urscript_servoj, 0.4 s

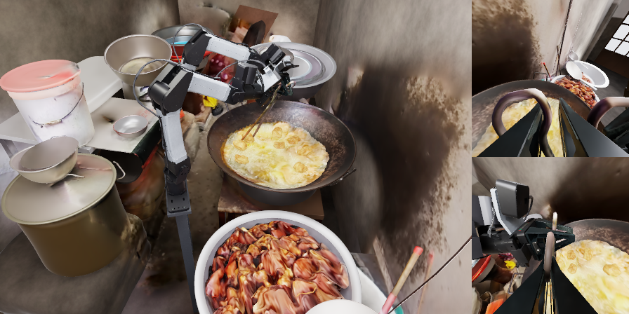R joints 30 89 57 15 -3 28, 420 54 379, 81 51 -28, 35 -81 -46, 6. L joints 2 116 92 -19 67 27, 490 52 362, 31 -91 -26, -90 -37 21, 23. Camera 33 -1008 948, 17 76 -63, 98 -22 0
servoj([0.5157, 1.5528, 1.0020, 0.2643, -0.0442, 0.4908]) # right
rq_move(239) # right
servoj([0.0272, 2.0226, 1.6046, -0.3235, 1.1738, 0.4753]) # left
rq_move(194) # left

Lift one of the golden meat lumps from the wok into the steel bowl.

servoj([0.4960, 1.5074, 1.2235, 0.0227, -0.0151, 0.5122]) # right
rq_move(255) # right
servoj([0.0303, 2.0094, 1.8763, -0.5074, 1.1992, 0.4536]) # left
rq_move(197) # left
